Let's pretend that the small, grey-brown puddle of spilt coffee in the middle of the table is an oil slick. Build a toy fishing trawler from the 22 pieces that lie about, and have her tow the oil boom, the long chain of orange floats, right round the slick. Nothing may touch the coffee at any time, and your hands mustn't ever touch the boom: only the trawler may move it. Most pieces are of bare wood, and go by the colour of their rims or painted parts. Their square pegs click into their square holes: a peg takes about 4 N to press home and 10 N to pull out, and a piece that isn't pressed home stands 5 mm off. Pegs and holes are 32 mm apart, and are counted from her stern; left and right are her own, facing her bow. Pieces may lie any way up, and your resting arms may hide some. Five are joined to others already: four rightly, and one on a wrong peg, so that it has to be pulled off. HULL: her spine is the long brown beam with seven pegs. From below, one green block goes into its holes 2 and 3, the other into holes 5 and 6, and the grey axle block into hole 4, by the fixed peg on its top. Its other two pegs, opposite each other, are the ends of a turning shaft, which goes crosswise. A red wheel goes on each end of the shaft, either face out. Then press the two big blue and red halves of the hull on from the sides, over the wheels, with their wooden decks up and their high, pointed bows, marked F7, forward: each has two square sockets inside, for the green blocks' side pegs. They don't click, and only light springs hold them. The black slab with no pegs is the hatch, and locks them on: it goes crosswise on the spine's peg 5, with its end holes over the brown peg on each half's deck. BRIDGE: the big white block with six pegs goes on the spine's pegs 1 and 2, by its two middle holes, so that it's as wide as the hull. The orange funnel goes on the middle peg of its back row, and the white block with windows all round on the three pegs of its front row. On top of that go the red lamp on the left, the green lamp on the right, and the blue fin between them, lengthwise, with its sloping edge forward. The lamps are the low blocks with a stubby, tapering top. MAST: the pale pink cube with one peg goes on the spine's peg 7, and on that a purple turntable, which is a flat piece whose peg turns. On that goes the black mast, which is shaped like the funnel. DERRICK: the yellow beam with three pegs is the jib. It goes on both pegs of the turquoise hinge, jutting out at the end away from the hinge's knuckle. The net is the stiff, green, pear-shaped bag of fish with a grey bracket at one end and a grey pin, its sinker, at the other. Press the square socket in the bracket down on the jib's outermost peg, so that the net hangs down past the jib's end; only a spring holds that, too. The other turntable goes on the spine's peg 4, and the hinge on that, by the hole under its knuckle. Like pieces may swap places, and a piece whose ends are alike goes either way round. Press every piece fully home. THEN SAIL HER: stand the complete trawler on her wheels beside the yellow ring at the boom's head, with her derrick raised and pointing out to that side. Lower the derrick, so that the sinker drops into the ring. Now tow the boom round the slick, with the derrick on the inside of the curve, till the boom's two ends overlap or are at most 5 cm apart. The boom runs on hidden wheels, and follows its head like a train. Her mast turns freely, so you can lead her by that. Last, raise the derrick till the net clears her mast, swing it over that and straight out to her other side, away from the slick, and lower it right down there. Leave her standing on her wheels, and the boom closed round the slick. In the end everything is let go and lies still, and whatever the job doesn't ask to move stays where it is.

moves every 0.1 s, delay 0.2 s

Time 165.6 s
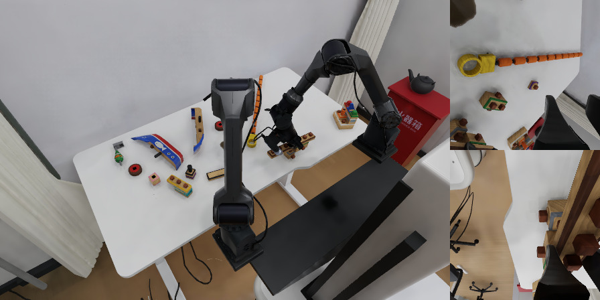C549 R565713445537590522448501585031 L517684471522575562489439578037

R503508505502497497490
R502510504502497498490
R500511503
R497510501
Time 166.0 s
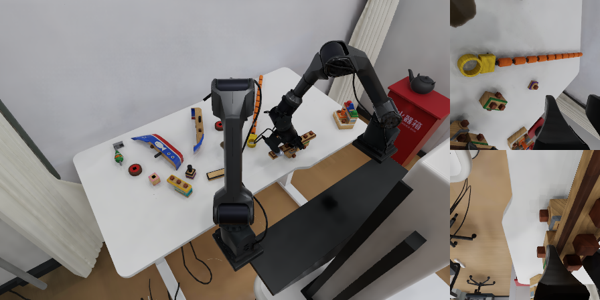C549 R566714446541588525446502584031 L517684471522575562489439578037

R494508500
R494503500
R503494503502500497490
R506493503502500496490
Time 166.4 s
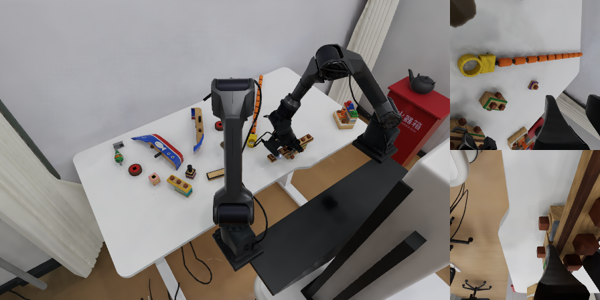C549 R564719446537590524444501583031 L517684471522575562489439578037

R506493503502500496490
R506493503502500496490
R505494503502500496490
R503495502
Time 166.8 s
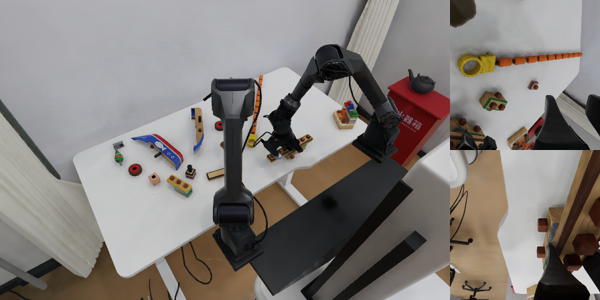C549 R564719446537590524444501583031 L517684471522575562489439578037

R501497501
hold
hold
hold
